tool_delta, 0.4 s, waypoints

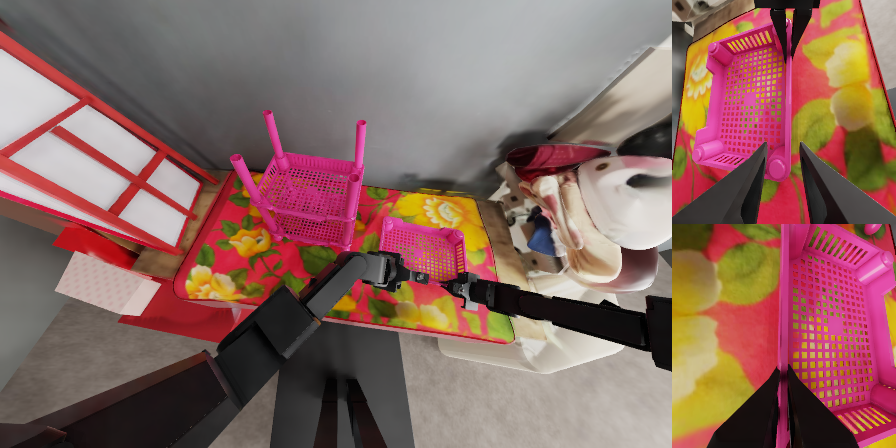R 351 633 144, -47 78 40, 21 -34 92, 6. L 189 569 166, 60 78 17, -20 35 -92, 36. Base. Camera 671, 0 86 51, 100 0 0

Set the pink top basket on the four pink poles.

R500500500500500500494 L485507555498498501499
